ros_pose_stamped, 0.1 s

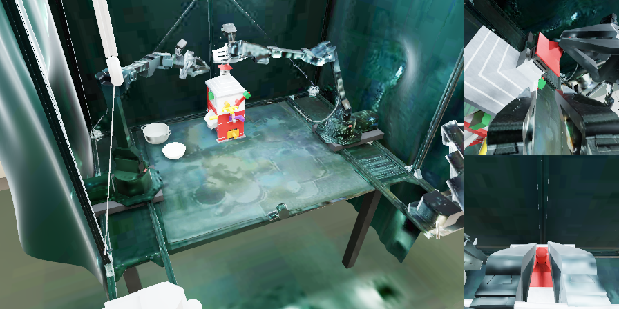R 255 -6 366, 87 1 -50, 1 -100 -1, 9. L 255 80 334, -15 -95 -26, -59 -12 80, 20. Camera -1021 484 936, 73 -30 -62, -38 -93 0
right_pose: {position: {x: 0.2551, y: -0.0059, z: 0.3657}, orientation: {x: -0.865, y: 0.000, z: -0.502, w: 0.006}}
right_gripper: {position: 0.0088}
left_pose: {position: {x: 0.2552, y: 0.0798, z: 0.3338}, orientation: {x: 0.737, y: -0.294, z: 0.132, w: 0.594}}
left_gripper: {position: 0.0198}

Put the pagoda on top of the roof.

right_pose: {position: {x: 0.2551, y: -0.0060, z: 0.3607}, orientation: {x: -0.865, y: -0.002, z: -0.502, w: 0.006}}
right_gripper: {position: 0.0000}
left_pose: {position: {x: 0.2553, y: 0.0796, z: 0.3339}, orientation: {x: 0.737, y: -0.294, z: 0.132, w: 0.594}}
left_gripper: {position: 0.0207}
